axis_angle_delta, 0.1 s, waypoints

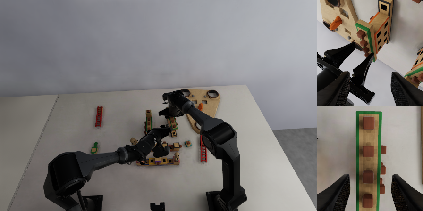R 428 -111 118, 25 3 -97, 15 -99 1, 50. L 315 -46 171, 73 -39 -56, 1 83 -56, 50. Camera -96 -35 887, 62 0 -79, -3 -100 -3

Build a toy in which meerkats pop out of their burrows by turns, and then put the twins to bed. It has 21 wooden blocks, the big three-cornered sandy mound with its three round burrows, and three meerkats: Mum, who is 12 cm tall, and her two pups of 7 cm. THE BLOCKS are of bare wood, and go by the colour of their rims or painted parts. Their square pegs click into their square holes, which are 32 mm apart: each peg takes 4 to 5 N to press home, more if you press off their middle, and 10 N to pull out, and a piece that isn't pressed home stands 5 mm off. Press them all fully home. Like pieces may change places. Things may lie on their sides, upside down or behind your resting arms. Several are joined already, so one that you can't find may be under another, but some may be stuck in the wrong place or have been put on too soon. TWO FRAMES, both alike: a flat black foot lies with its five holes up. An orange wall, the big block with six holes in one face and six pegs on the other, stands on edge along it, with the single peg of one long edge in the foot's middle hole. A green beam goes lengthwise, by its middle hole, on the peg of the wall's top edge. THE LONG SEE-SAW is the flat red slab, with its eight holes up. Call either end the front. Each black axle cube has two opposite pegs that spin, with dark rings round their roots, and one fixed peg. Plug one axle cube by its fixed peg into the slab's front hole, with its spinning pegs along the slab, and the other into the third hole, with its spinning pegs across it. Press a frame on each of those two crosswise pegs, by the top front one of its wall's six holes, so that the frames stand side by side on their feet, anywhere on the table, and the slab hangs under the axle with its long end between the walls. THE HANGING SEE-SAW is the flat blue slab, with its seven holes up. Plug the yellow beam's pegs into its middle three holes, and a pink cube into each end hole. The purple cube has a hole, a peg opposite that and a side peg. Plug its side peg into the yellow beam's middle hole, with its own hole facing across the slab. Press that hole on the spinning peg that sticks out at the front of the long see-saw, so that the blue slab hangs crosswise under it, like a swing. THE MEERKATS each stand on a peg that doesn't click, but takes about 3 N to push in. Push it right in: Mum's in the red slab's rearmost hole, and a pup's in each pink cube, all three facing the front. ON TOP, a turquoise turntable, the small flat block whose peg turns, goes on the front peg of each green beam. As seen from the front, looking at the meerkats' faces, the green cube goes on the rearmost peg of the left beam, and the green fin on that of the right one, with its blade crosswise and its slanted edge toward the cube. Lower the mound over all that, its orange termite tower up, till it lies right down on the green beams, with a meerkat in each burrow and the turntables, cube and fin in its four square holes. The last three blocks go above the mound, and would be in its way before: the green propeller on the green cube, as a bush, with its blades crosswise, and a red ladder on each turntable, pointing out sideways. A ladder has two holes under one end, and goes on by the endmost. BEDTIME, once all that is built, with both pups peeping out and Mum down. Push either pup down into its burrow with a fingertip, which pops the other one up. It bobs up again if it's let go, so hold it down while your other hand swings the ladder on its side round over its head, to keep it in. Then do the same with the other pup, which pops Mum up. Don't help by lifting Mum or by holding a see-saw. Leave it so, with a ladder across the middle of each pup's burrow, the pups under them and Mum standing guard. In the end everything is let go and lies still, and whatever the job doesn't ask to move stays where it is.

right position: -0.8 -2.4 5.1; rotation: 0.46 -0.88 -0.12 0.9
left position: 0.0 0.0 0.0; rotation: 0.03 -0.62 -0.79 0.9; gripper: 4.9
